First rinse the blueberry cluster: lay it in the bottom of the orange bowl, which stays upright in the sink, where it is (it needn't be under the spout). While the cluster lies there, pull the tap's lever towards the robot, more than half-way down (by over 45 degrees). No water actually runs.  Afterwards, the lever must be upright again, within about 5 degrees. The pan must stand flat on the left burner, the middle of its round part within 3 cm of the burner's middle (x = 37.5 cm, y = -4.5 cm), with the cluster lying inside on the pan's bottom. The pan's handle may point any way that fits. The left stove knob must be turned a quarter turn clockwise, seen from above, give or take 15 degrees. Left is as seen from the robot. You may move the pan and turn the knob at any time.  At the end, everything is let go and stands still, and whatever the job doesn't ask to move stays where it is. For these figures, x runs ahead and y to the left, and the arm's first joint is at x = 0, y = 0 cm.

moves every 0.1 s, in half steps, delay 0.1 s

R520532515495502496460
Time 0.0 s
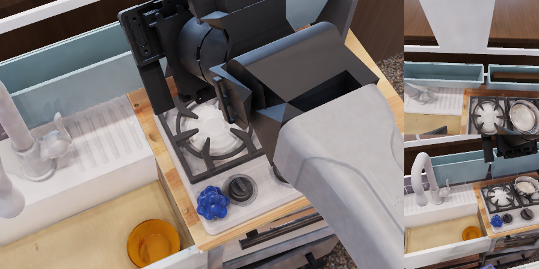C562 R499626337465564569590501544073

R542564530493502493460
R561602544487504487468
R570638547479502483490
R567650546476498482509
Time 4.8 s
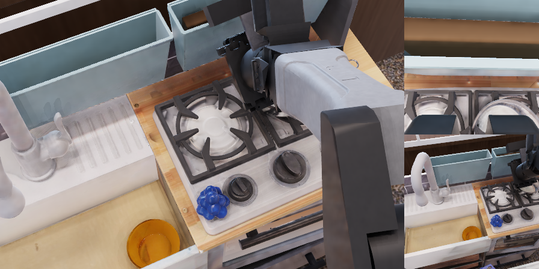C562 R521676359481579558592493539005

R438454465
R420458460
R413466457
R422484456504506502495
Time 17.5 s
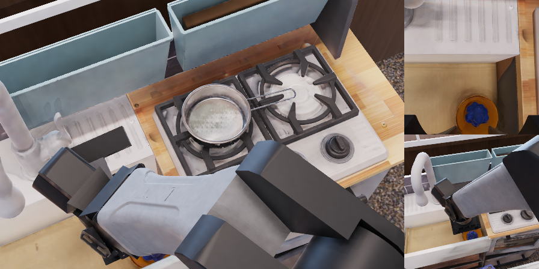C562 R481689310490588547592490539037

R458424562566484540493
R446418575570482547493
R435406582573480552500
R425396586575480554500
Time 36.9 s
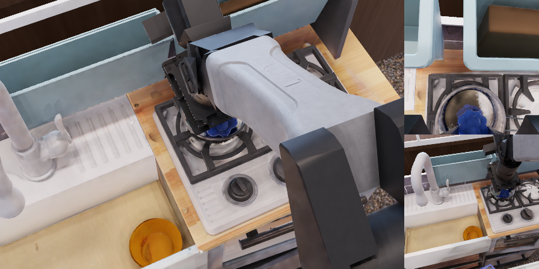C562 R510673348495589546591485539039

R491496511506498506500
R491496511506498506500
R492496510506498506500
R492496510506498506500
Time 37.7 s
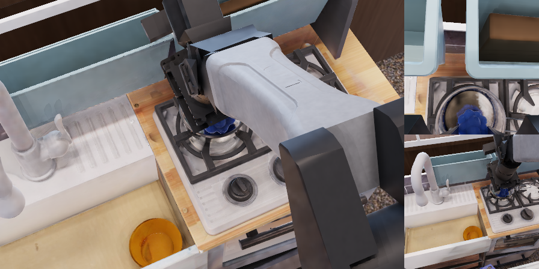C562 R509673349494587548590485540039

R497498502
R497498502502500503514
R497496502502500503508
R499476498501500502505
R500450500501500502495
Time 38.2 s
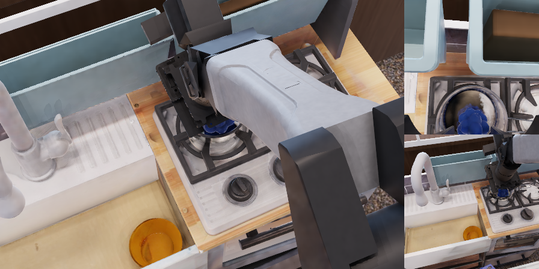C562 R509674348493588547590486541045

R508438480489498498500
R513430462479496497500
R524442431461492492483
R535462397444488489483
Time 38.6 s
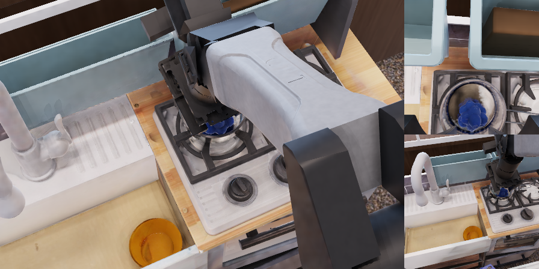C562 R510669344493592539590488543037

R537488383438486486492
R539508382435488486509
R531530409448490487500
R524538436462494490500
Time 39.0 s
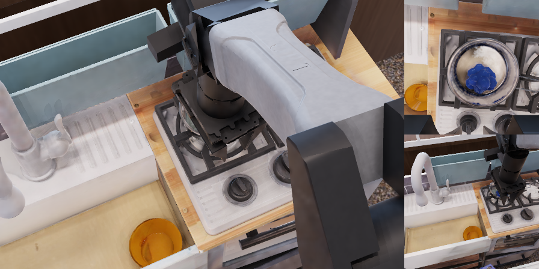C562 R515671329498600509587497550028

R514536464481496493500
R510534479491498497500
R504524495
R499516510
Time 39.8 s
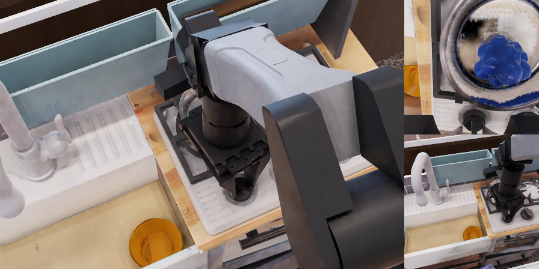C562 R517679323501600499586500551028

R500494507
R500494507
R500494507
R500494507
R500494507502500499472
R499494506502500499472
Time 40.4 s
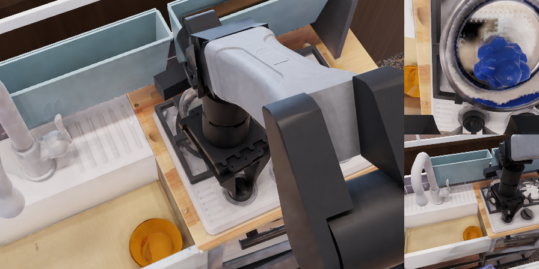C562 R518679324502600500586498552015

R495494503501500502485
R496496505503500501495
R499496506502500499495
R499496506502500499495
R499496506
R499496506
R499496506
R499496506
R499496506
R499496506
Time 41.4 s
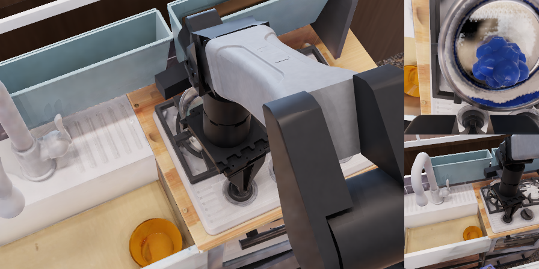C562 R517679323501600498586500551006

R499496506
R499496506503518501495
R499496506503536501495
R498496504503570501495
R496496505503596501495
R496496505503620501495
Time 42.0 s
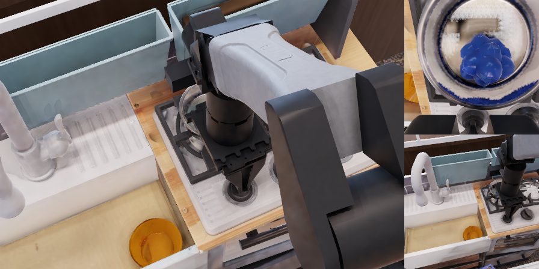C562 R517679323501600499596499529006

R498496504503632501495
R499496506503638501495
R501496504504642499495
R502496503505636497495
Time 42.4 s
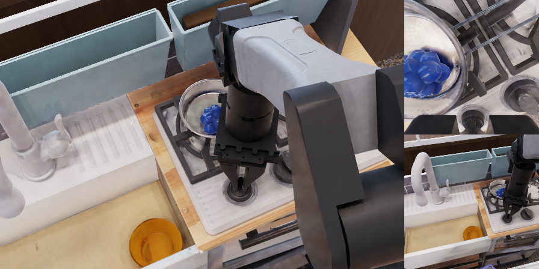C562 R516679323500600496594498466006

R503496505507630496495
R505496504507608496495
R507496503505588497495
R507496500505556497495
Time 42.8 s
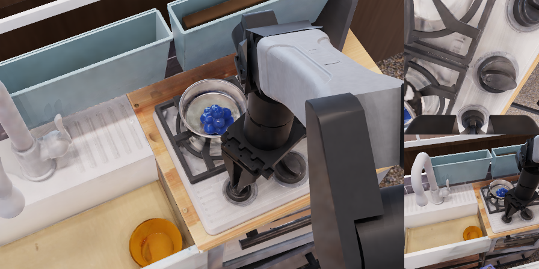C562 R515679324500600496563497422006

R509496499505534497495
R509496499505520497495
R509496499505512497495
R509496499506510498495
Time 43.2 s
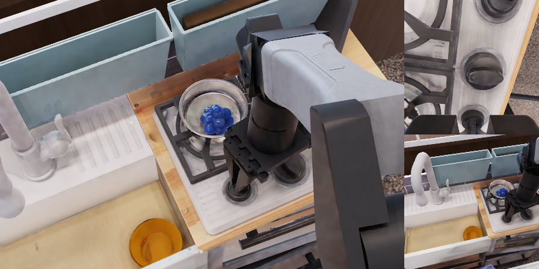C562 R515679324501600496553496415006

R509496499506508498495
R509498499506504498495
R509498499
R508498497
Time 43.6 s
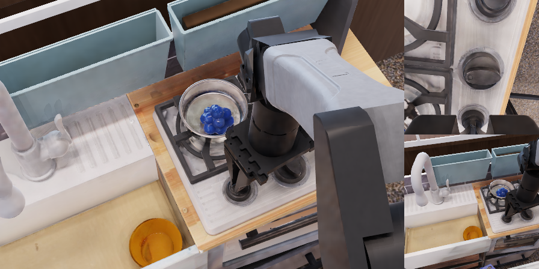C562 R515679324501600498550498414006

R508498497
R508498497
R508498497
R508498497
R508498497498500497523
R508496497498500497523
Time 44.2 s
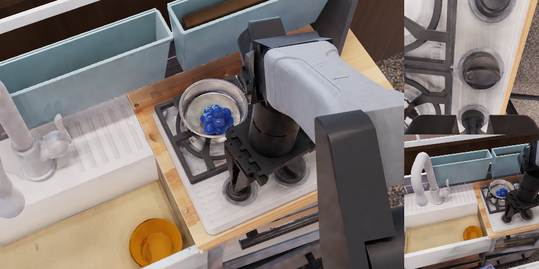C562 R516678325502600500549499413017

R506486498499500498521
R493484493494496502500
R487472485491496504500
R485456478491494504500
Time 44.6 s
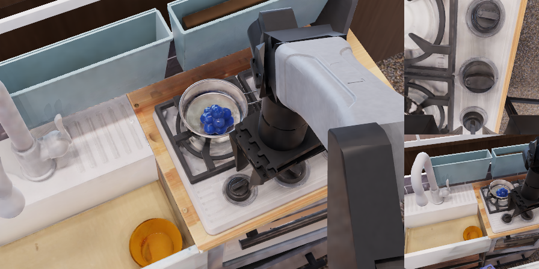C562 R518675326504600502548500412028

R487436473491494504533
R487424470489494505533
R488438467486494504521
R489458466483494504500
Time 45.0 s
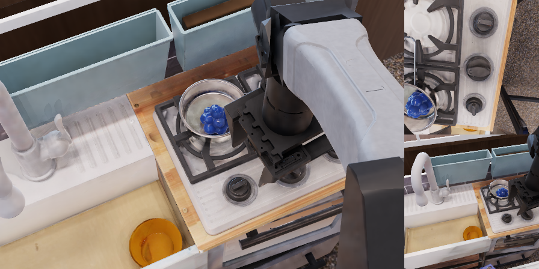C562 R519660326504600506548504412062

R488488465482494505500
R487506470482494505500
R486512476484494506500
R484512484487496506500
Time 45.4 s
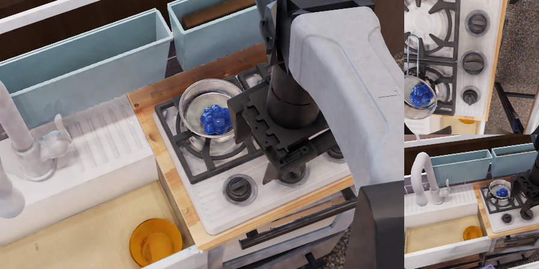C562 R519658324504600503548501412060

R484512487489496505500
R482512488489496505500
R483512490491496504500
R488512493491496504500
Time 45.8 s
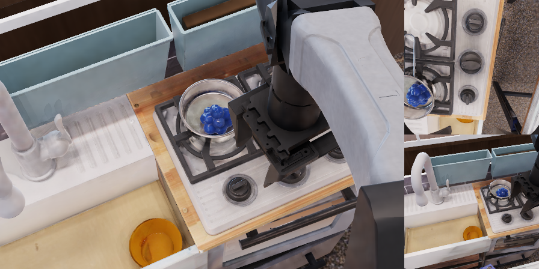C562 R519658323504600501548499412060

R488510496493496504500
R492506498
R494502502
hold
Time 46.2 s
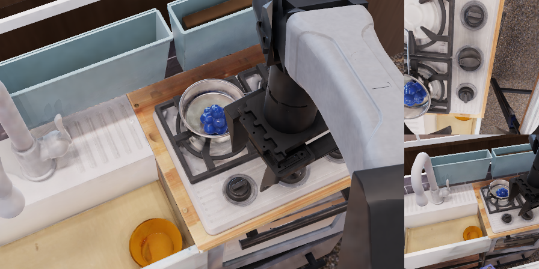C562 R518660322502600498550497413060

hold
hold
hold
hold
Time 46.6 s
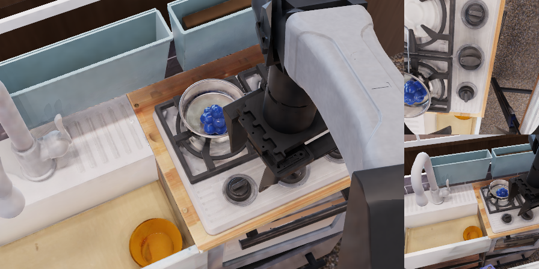C562 R518660322502600498550497413060

hold
hold
hold
hold
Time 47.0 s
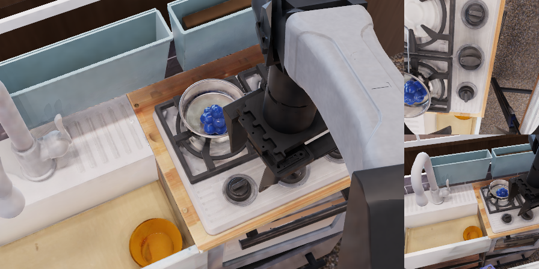C562 R518660322502600498550497413060

hold
hold
hold
hold
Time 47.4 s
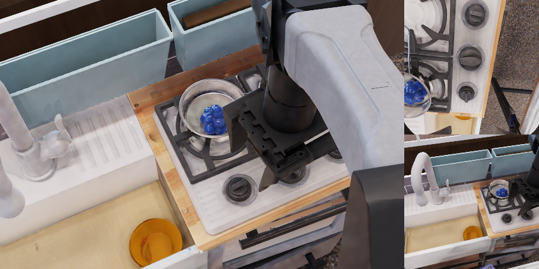C562 R518660322502600498550498413060

done
